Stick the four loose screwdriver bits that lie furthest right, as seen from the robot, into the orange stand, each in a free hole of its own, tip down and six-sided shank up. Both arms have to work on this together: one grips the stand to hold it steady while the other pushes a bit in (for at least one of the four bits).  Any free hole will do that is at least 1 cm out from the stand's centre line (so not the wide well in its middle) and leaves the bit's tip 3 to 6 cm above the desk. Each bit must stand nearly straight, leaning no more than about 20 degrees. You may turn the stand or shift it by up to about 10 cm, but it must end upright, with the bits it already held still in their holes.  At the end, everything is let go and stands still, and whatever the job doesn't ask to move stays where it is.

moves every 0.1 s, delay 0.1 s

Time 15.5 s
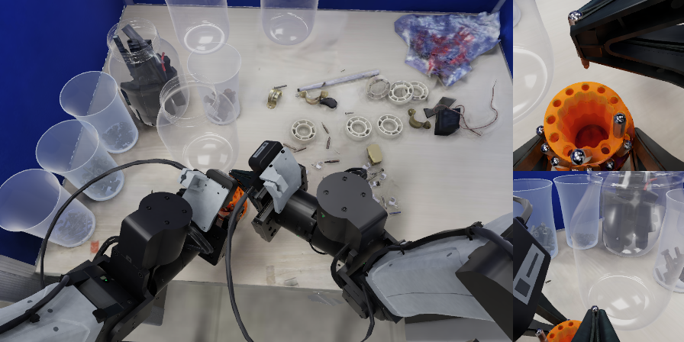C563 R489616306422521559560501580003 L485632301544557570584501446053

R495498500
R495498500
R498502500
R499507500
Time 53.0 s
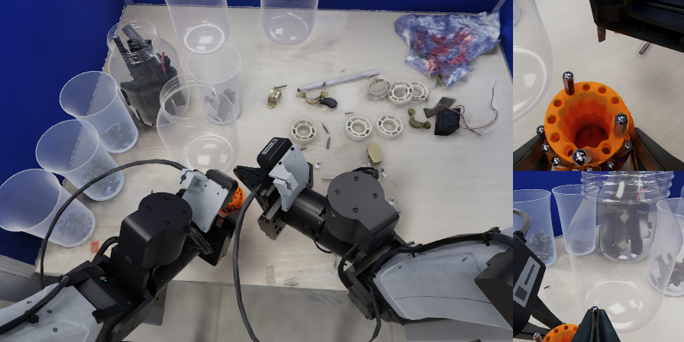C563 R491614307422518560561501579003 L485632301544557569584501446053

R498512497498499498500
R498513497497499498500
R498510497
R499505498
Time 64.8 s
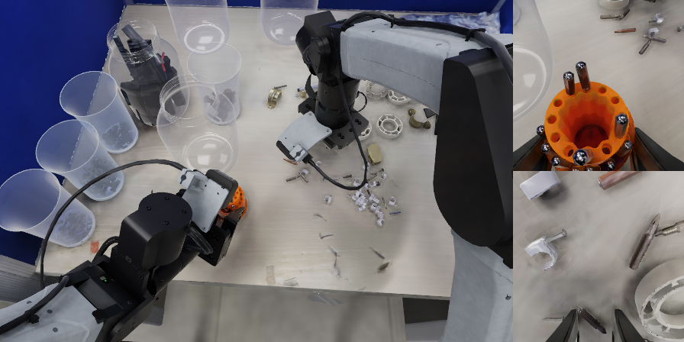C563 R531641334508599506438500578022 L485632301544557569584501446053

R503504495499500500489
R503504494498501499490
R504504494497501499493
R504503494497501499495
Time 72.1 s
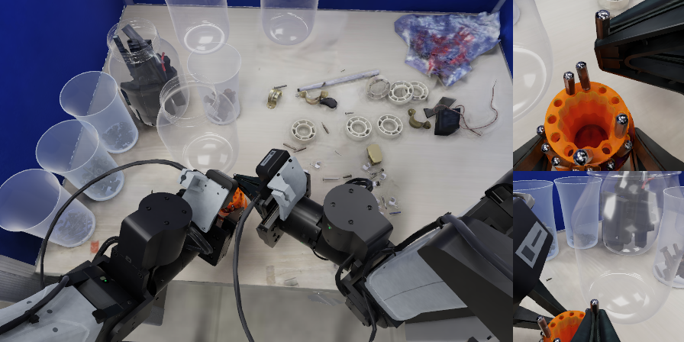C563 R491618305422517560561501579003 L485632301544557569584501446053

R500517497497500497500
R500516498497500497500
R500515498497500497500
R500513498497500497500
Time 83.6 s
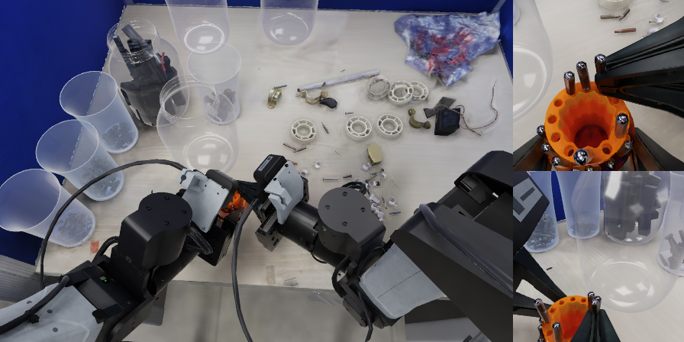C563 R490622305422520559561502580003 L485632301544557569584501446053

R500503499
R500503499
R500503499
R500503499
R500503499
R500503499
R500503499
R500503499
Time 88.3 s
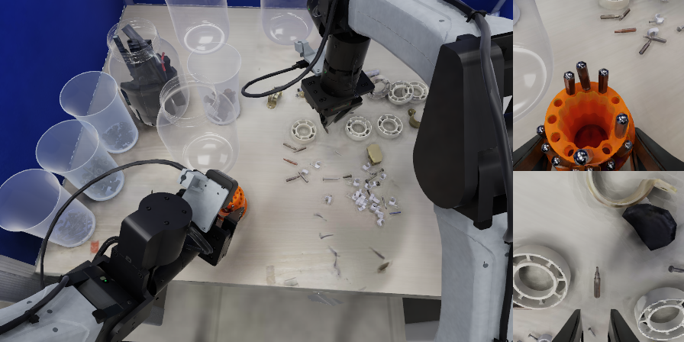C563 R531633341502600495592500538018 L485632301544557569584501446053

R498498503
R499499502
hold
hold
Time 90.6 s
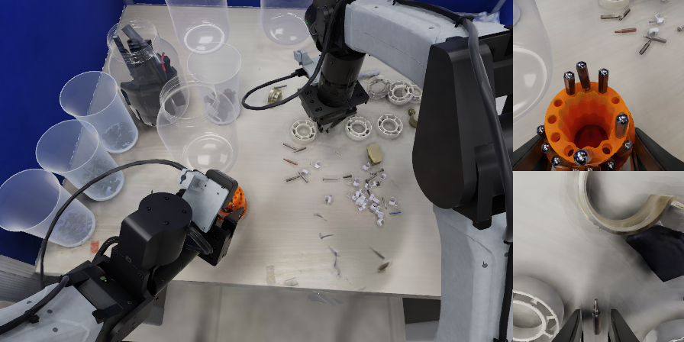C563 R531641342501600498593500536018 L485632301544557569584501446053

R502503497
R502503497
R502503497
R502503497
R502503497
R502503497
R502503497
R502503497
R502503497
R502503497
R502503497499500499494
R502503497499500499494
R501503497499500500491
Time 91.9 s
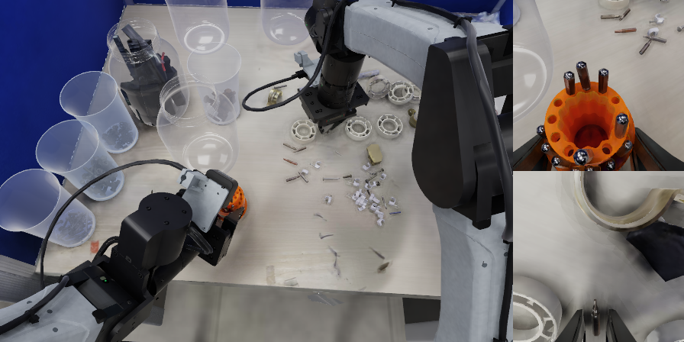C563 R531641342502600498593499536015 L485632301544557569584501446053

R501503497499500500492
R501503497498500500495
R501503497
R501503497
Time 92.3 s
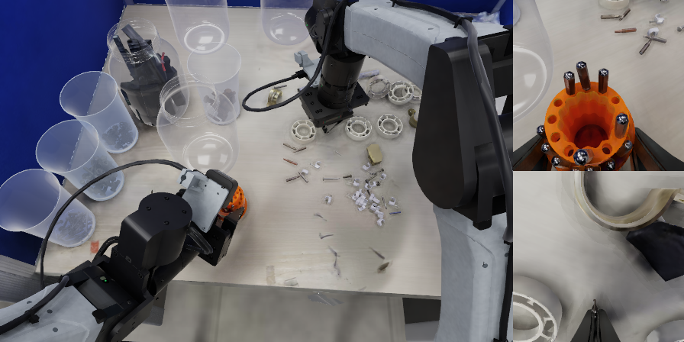C563 R531641342501600498593499536003 L485632301544557569584501446053

R501503497
R501503497499500500504
R500503498
R500503497
R501503497
R501503497
R501503497
R501503497
R500503497
R500503497
R501503497
R501503497
R501503497
R500503497
R500503497
R501500497
R501497497
R501494497
R500491498
R500491499499487500500
R501491499499475500500
R500491505502461501500
R500490505502452501500
R499490506502447501500
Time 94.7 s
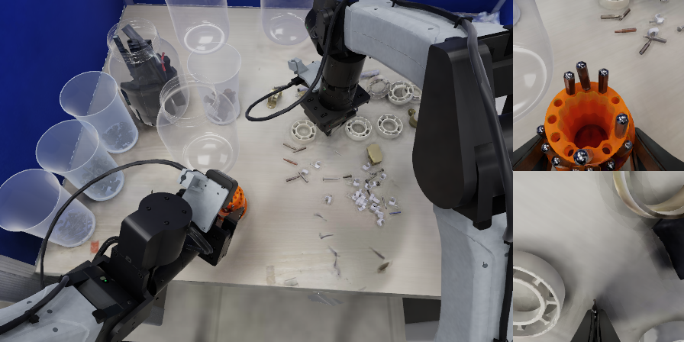C563 R532641340503600496586500550003 L485632301544557569584501446053

R499490506502445502500
R499490506502449502500
R497489505502453503500
R496489505502461503500
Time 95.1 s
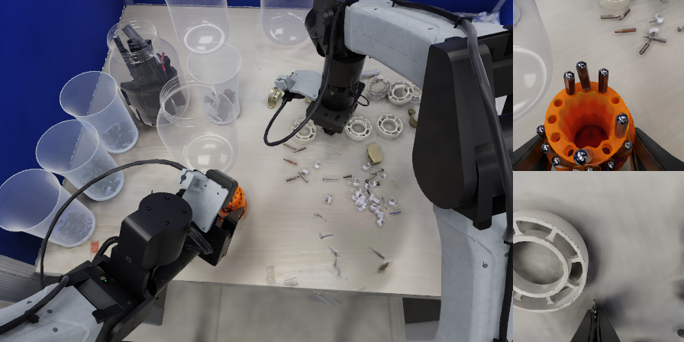C563 R533641340505600497547501588003 L485632301544557569584501446053

R496489505502468503500
R496491505502478503500
R496493505502487503500
R496494505502493503500
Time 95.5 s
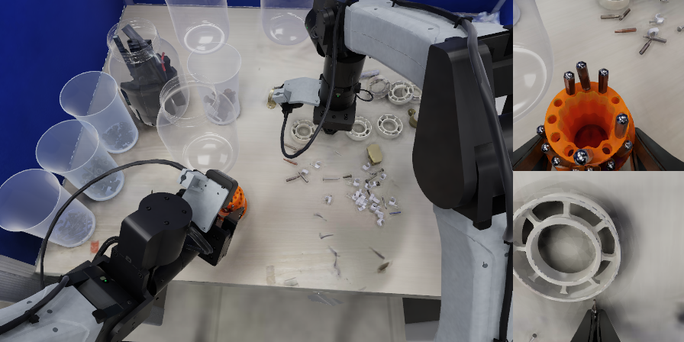C563 R533641340505600497521502598003 L485632301544557569584501446053

R496496504502495503500
R496496504502497503500
R496497503502497503500
R496497503502498503500
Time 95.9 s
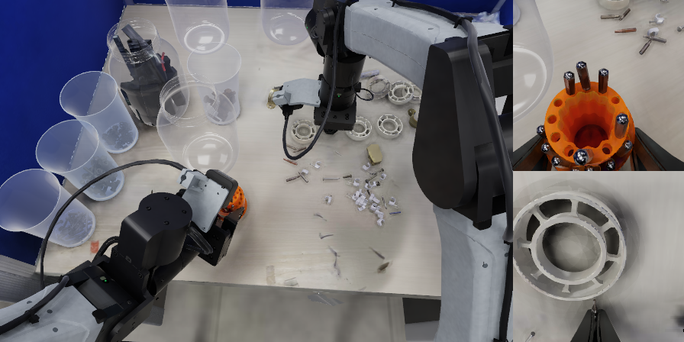C563 R533641340505600497518502598003 L485632301544557569584501446053

R496497503502498503500
R496497503502498503500
R496497503502498503500
R496497503502498503500
R496497503501498503500
R496497503501498503500
R496497503502498503500
R496497503502498503500
R496497503501498503500
R496497503501498503500
R496497503502498503500
R496497503502498503500
R496497503501499503516
R496497503501499503516
R496497504502499503510
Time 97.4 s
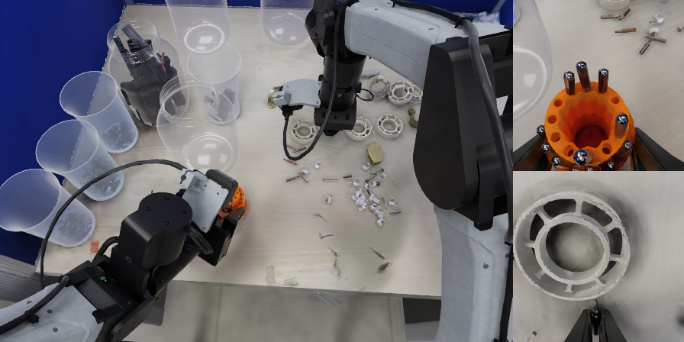C563 R533641340504600497517502599013 L485632301544557569584501446053

R497497505502499502500
R497498504
R497497504
R499495503
R501492501
R501486501
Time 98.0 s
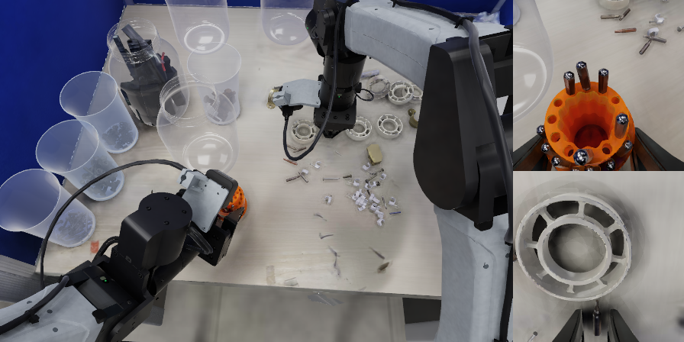C563 R533641340504600497516502599018 L485632301544557569584501446053

R500480502
R501479502502518502500
R501479504503537502500
R501478505504557503500
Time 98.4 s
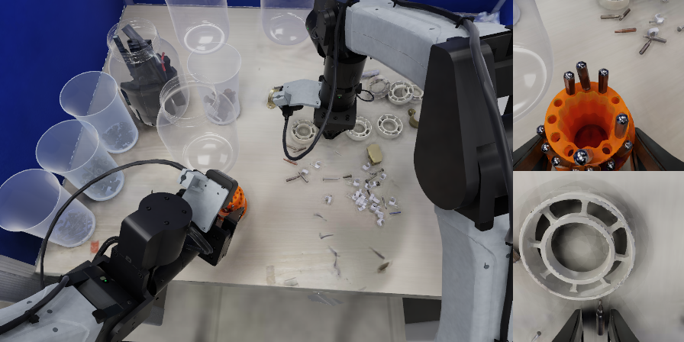C563 R533641339504600496522503597018 L485632301544557569584501446053

R501478506504569503500
R501477505503577503500
R501476505503580502500
R501475505502582502500
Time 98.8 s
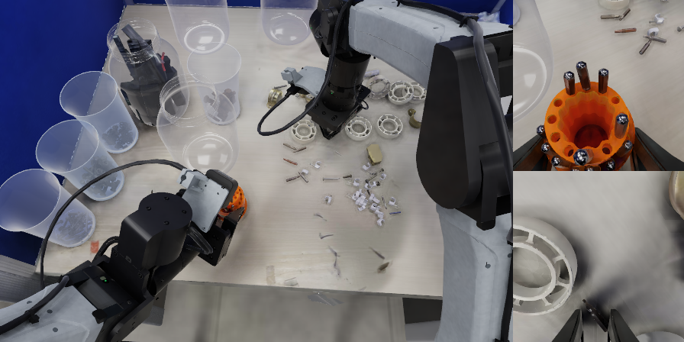C563 R533641339502600495575502566018 L485632301544557569584501446053

R502475505502583502500
R502474506502584502500
R502473507502584502500
R501473507502584502500
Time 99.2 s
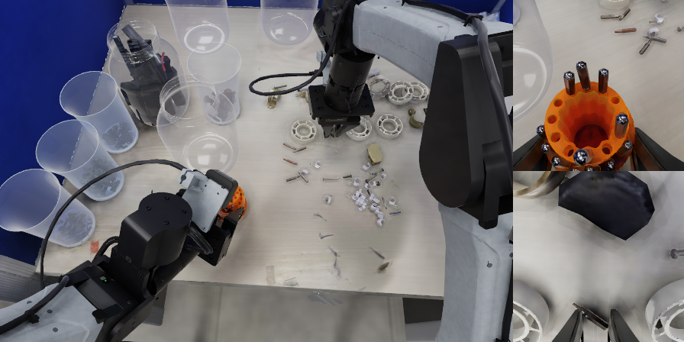C563 R533641339499600492600501494018 L485632301544557569584501446053

R501472506502584502500
R502472506501584502500
R503471505501584502500
R503472506501579501500
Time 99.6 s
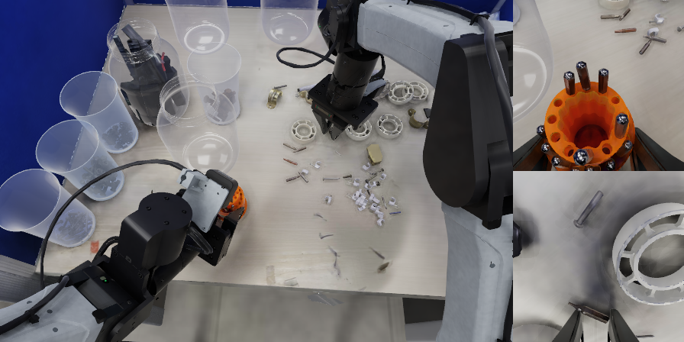C563 R533640338495600492565497424018 L485632301544557569584501446053

R503472506501574501500
R502473507502559501500
R503474507503547501500
R503474507504530501500
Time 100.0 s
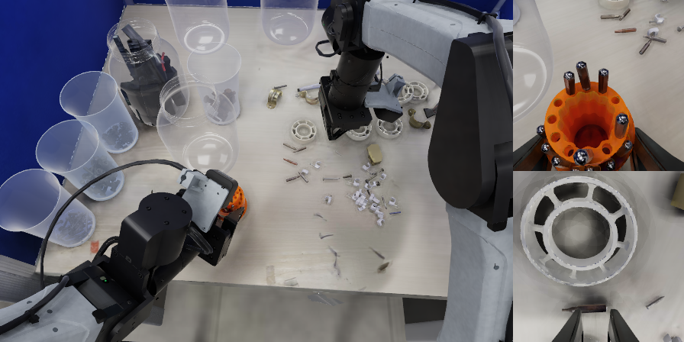C563 R533639338492599492511493401018 L485632301544557569584501446053

R503475507505518501500
R503475507505510501500
R503475507506506501500
R503475507506504500500
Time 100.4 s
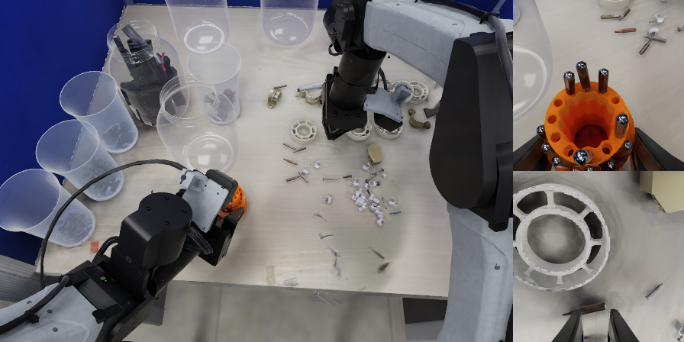C563 R533639338491599493488491401018 L485632301544557569584501446053

R503475507506504500500
R502478506505503500500
R502485505504502500500
R501493504
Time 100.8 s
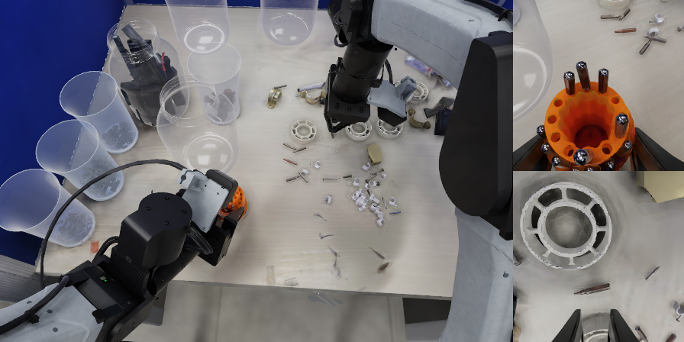C563 R534634339490599497485496401018 L485632301544557569584501446053

R500497502
R500498502
R500498502
R500498502
R500498502
R500498502
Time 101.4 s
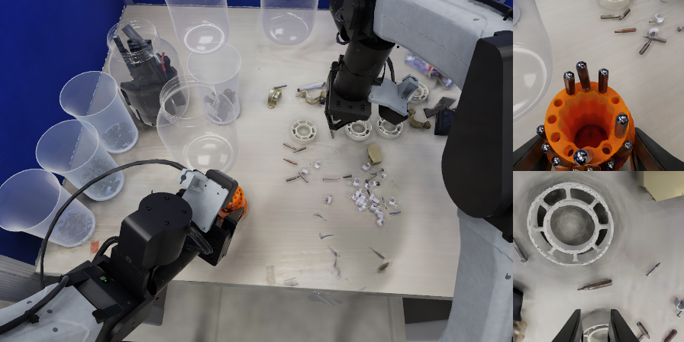C563 R534633340490599498484497401018 L485632301544557569584501446053

hold
hold
hold
hold
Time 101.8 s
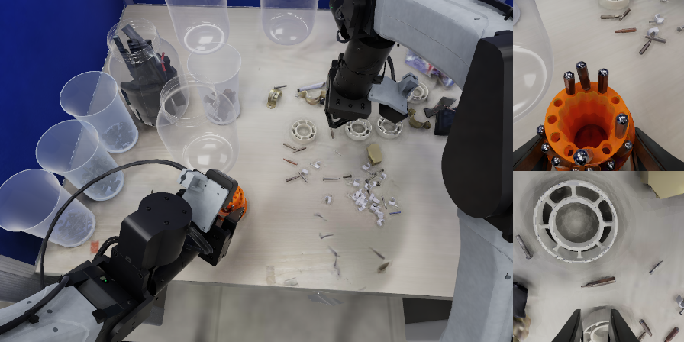C563 R534633340490599499484497401018 L485632301544557569584501446053

R500501499500489499500
R500501498501480498500
R500501498502468498500
R500502498502460497500
R499502497502454497500
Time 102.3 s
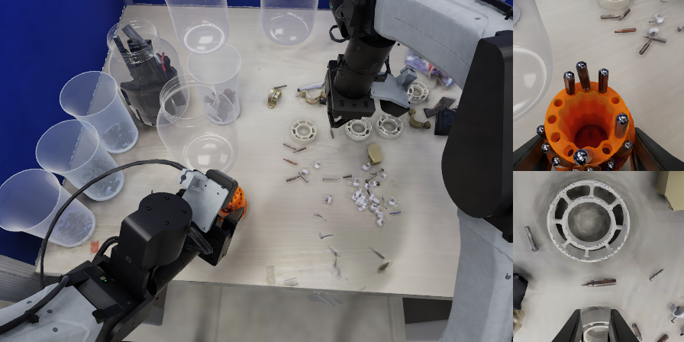C563 R534633340490600499502499400018 L485632301544557569584501446053

R499502498503451497500
R499504498503450497500
R499504497502449496500
R499504496501449496500
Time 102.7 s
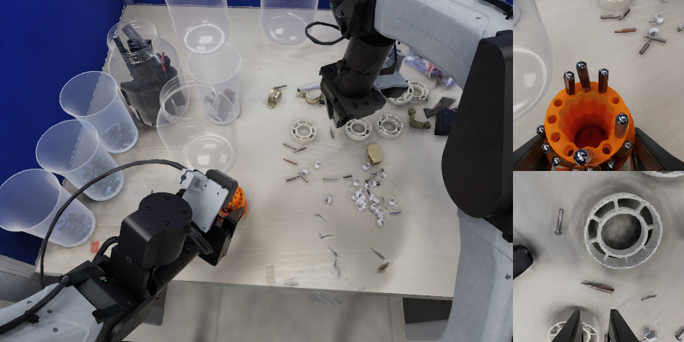C563 R535632340493600498545502411018 L485632301544557569584501446053

R498504496501448496500
R496504497501448497500
R495504497501447497500
R494504497500449497500
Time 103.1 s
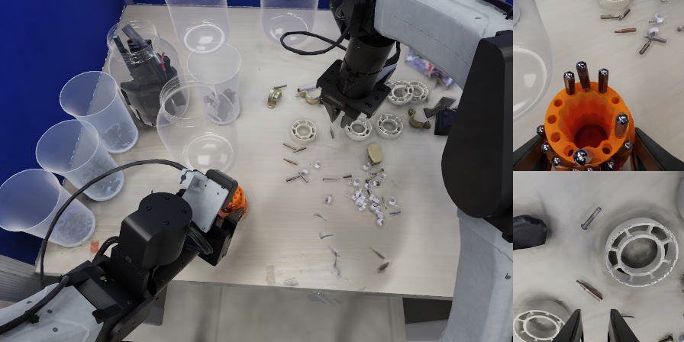C563 R536632340496600498581502441018 L485632301544557569584501446053

R494505496500451497500
R494505497500457497500
R495506497499461497500
R495506496499468498500
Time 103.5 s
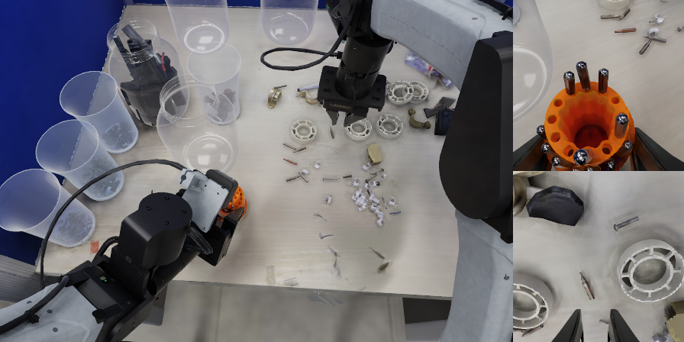C563 R536632339499600498597501476018 L485632301544557569584501446053

R495506497499473498500
R494509495499481499500
R494512493498488499500
R494516492498492499500
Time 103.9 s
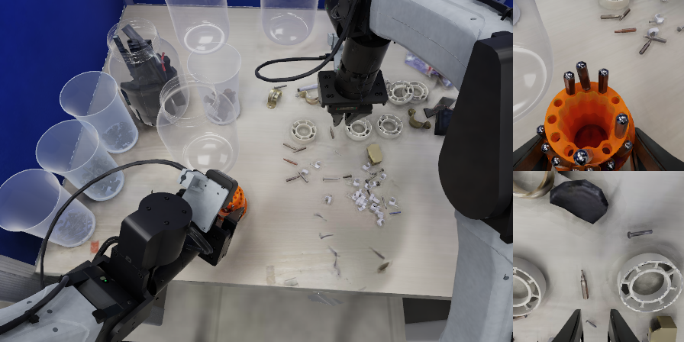C563 R536632340501600498600499502018 L485632301544557569584501446053

R495520491498495499500
R495521491497496499500
R494521491497497499500
R494521493497497500500
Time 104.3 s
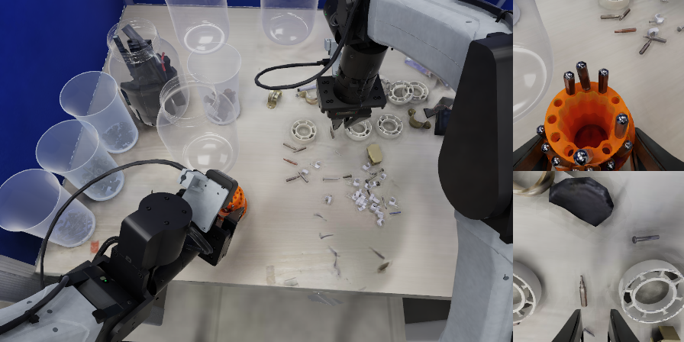C563 R537635339501600499600499505018 L485632301544557569584501446053

R494523492496497499500
R494524493496497499500
R494526494496497499500
R494526491495497499500
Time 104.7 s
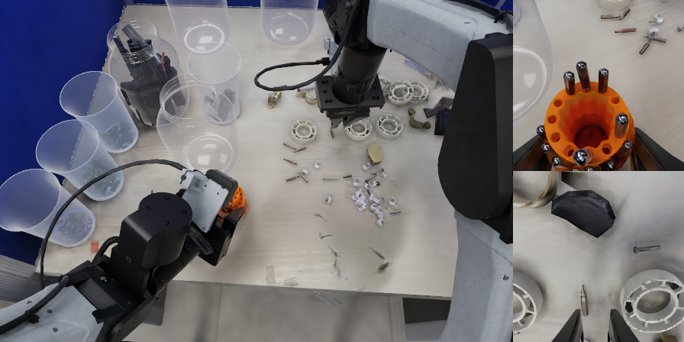C563 R536635341500600501600499506018 L485632301544557569584501446053

R495526489494497499500
R495526488493497499500
R495526488493497499500
R495525488493497499500
R495525488493497499500
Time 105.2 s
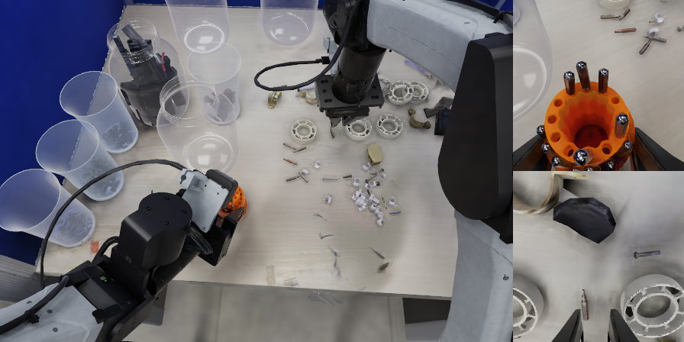C563 R536636341500600502600499506018 L485632301544557569584501446053

R495522490494497499500
R497514494496498499500
R498505498
R499503499
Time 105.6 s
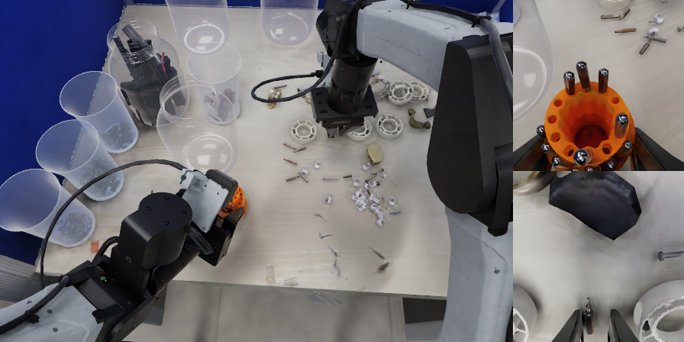C563 R535641339502600497600499508018 L485632301544557569584501446053

R499503499
R499503499
R499503499
R499503499
R499503499
R499503499
R499503499
R499503499
R499503499
R499503499500500500494
R499503499500500500494
R500503499499500500491
R501503499499501500493
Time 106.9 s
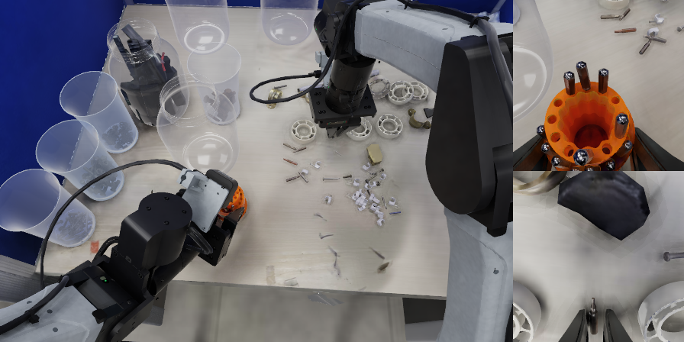C563 R534641339501600497600499509010 L485632301544557569584501446053

R503503499499501500495
R503503499
R503503499
R503503499
R503503499
R503503499500501500504
R503503499
R503503499
R503503499
R503503499
R503503499
R503503499
R503503499
R503503499
R503503499
R503503499
R503503499
R503503499
R503500499
R503497499
R503492499
R503487499
R503486500500514500500
R503485501500527500500
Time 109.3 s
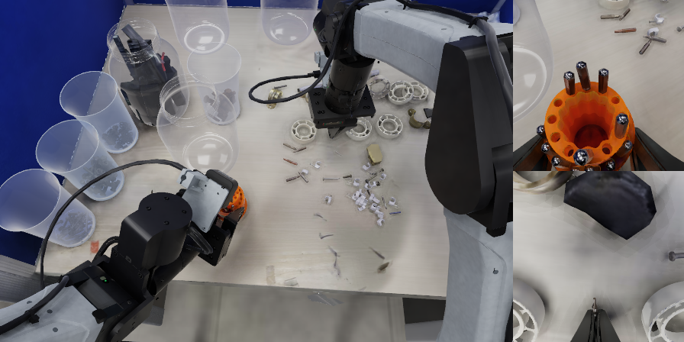C563 R534641338501600496600499509003 L485632301544557569584501446053

R501483506503541500500
R500482508504550500500
R499480509504555500500
R498479509504557500500
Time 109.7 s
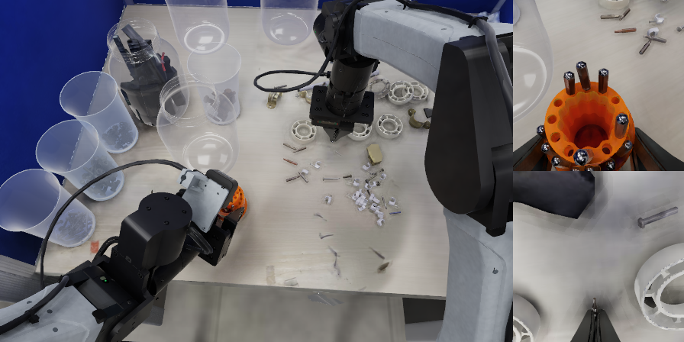C563 R534641337502600493598497480003 L485632301544557569584501446053

R497480509505554500500
R496482508505550500500
R496485508504539500500
R495487507504529501500
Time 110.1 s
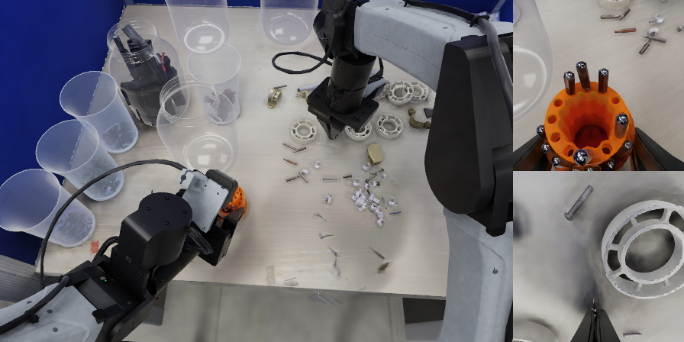C563 R534640337501600493572495431003 L485632301544557569584501446053

R495489508504518501500
R496491507504511501500
R496493506504506501500
R497494506504504501500
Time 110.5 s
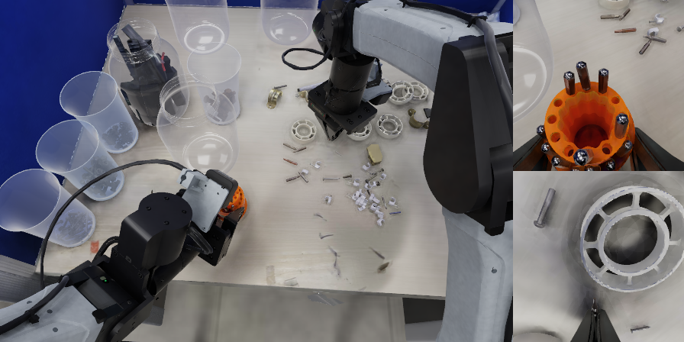C563 R534640337501600493559494420003 L485632301544557569584501446053

R497495504503502501500
R498497502
R498497502
R498496502
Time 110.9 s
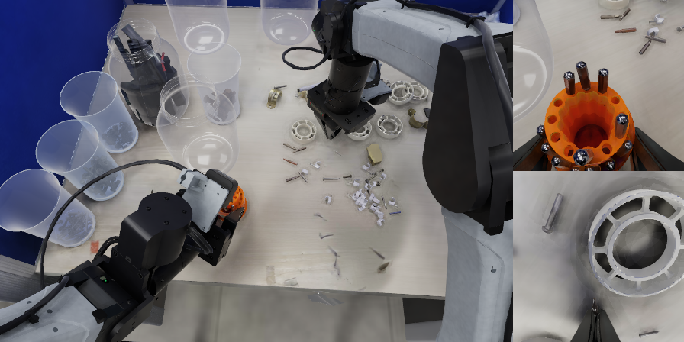C563 R534641338500600495558495419003 L485632301544557569584501446053

R498496502
R498496502
R498496502
R498496502
R498496502
R498496502
R498496502
R498496502
R498496502
R498496502
R498496502
R498496502
R498496502
R498496502502502501516
R498496502502502501516
R498497502502502501510
R498497501
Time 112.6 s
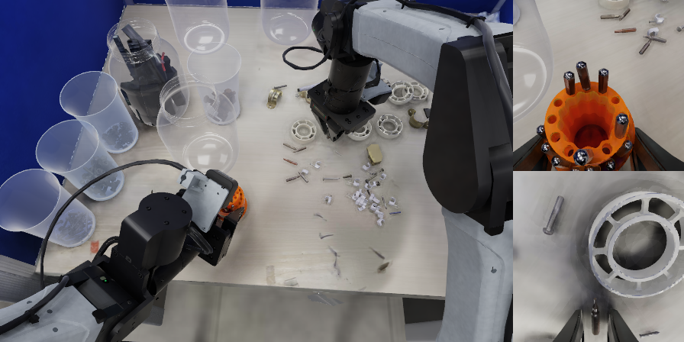C563 R534641338501600495558496418018 L485632301544557569584501446053

R498497501
R498497501
R498497501
R498497501
R498497501
R498497501
R498497501
R498497501
R498497501
R498497501
R498497501
R498497501
R498497501
R498497501
R498497501
R498493501
R498490501
R498483501
R498477501
R498472503
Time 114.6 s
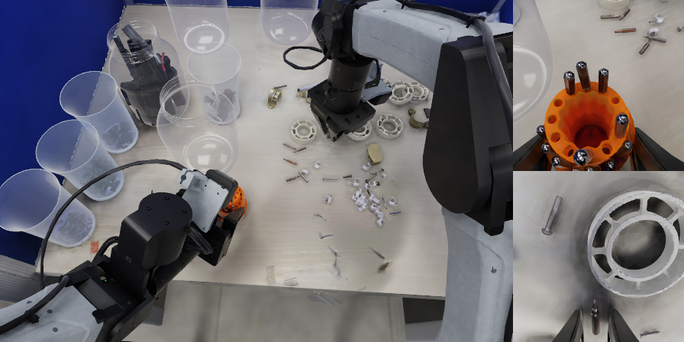C563 R534641338501600494557495418018 L485632301544557569584501446053

R497467505503500501500
R496466510505500502500
R496468511506500502500
R497473509506490502500
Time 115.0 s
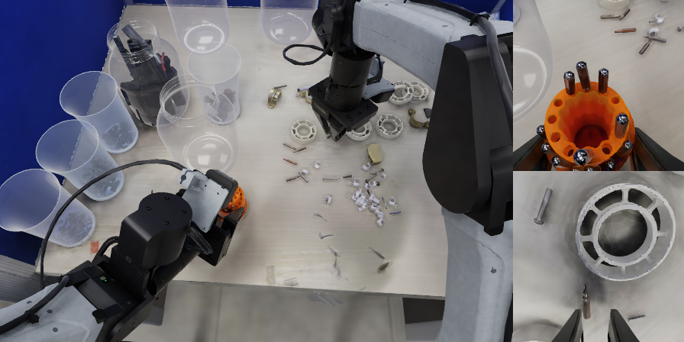C563 R534638337501600492557493418018 L485632301544557569584501446053

R497475508506480502500
R497476507506461501500
R497477506505446501500
R497477506505434501500
